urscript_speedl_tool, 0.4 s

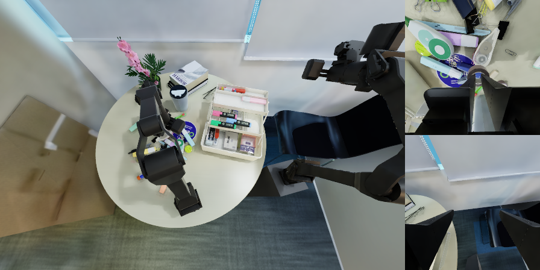R 454 366 433, 10 64 76, 99 2 -15, 86. L -161 578 315, 5 99 11, -89 0 45, 12. Camera 652, 1 91 42, 100 -1 0

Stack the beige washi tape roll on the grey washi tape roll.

speedl(in_tool([0.000, 0.000, 0.000, 0.00, 0.00, 0.00]), a=5) # right
rq_move(0) # right
speedl(in_tool([-0.106, 0.118, 0.013, 0.01, 0.00, 0.08]), a=5) # left
rq_move(191) # left
